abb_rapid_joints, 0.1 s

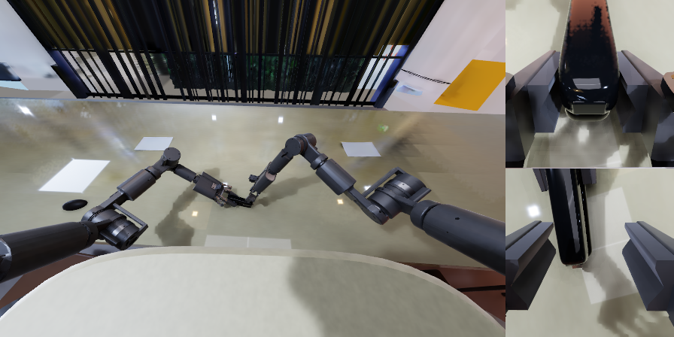R joints -37 95 47 -58 48 84 -31, 522 19 69, 4 41 -91, 95 -30 -10, 45. L joints -125 -87 121 -56 -73 77 87, 518 96 18, -15 -79 -59, -98 19 0, 28. Torso joints 124. Base. Head 0 49. Camera 119 -1 708, 66 2 -75, 3 -100 0
T_ROB_R: MoveAbsJ [-36.9,95.4,47.1,-57.6,48.1,84.4,-30.8], vmax, fine, tool0;
T_ROB_R: g_MoveTo 45.2;
T_ROB_L: MoveAbsJ [-124.5,-87.0,121.2,-55.6,-73.3,76.9,86.6], vmax, fine, tool0;
T_ROB_L: g_MoveTo 28.0;
Set_torso [124.1];
Set_base [0.0,0.0,0.0];
Set_head [-0.1,48.7];

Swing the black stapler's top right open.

T_ROB_R: MoveAbsJ [-32.7,102.0,40.6,-51.5,47.1,82.4,-31.1], vmax, fine, tool0;
T_ROB_R: g_MoveTo 46.9;
T_ROB_L: g_MoveTo 16.9;
Set_base [0.0,0.0,0.1];
Set_head [-0.2,48.6];
